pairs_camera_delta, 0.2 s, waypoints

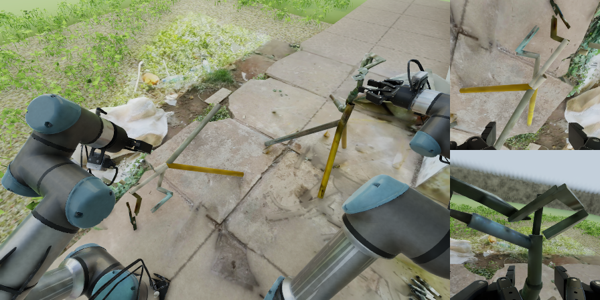R 549 -249 807, -53 -48 70, 81 -53 25, 52. L -287 -5 681, 11 20 97, -97 -18 15, 88. Camera 945, 0 -65 -76

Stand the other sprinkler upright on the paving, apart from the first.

R: position x=+7 y=+6 z=-8 rotation rx=-0.1 ry=+0.1 rz=-0.1 grip=+1
